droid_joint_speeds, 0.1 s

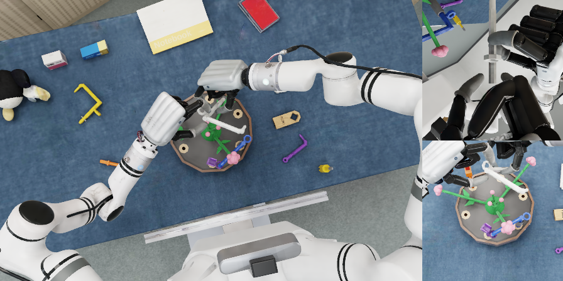R joints 90 -59 -7 -86 -112 29 75, 371 -1 252, -68 40 -61, 60 78 -16, 10, tips -19 104 110, -36 115 135, -30 83 79, -44 83 63, -60 81 54. L joints -54 -84 7 -89 90 89 -11, 348 22 298, -31 -92 -26, 69 -40 61, 25, tips 17 97 121, 42 120 139, 32 81 77, 43 81 61, 56 86 48. Camera 225 42 1008, 10 -2 -99, -24 -97 0

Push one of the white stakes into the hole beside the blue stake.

[0.00, 0.00, 0.00, 0.00, 0.01, 0.00, 0.00, 1.00, 0.000, 0.000, 0.000, 0.000, 0.000, 0.000, 0.000, 0.000, 0.000, 0.000, 0.000, 0.000, 0.000, 0.000, 0.000, -0.02, 0.05, 0.01, -0.06, -0.01, -0.03, 0.05, 1.00, -0.026, 0.034, -0.063, -0.002, -0.081, -0.030, 0.000, 0.000, 0.000, 0.000, 0.000, 0.000, 0.000, 0.000, 0.000]
